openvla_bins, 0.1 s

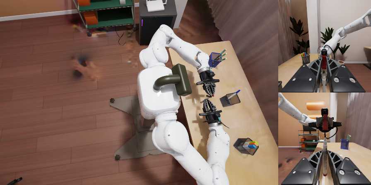R 467 57 947, -15 -93 33, 99 -14 5, 10. L 465 15 871, 15 94 -32, -99 14 -5, 11. Camera 1060, 0 -33 -94

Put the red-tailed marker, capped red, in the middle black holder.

128 128 128 128 128 128 0 128 129 130 128 128 128 0
